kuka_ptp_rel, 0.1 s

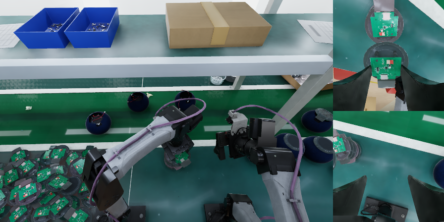R joints -5 47 56 -58 -17 -12, 205 -205 206, 65 23 -72, 26 -96 -8, 86. L joints -50 95 91 -79 -6 -79, 194 -20 179, 16 -2 -99, 50 -86 10, 57. Camera -83 44 799, 63 -2 -77, -3 -100 0

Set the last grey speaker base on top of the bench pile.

R: PTP_REL {A1 -0.78, A2 2.08, A3 0.84, A4 -0.77, A5 1.18, A6 0.33}
R: GRIP(86.7)
L: PTP_REL {A1 -1.07, A2 1.36, A3 1.91, A4 -1.96, A5 -1.94, A6 -0.79}
L: GRIP(43.1)
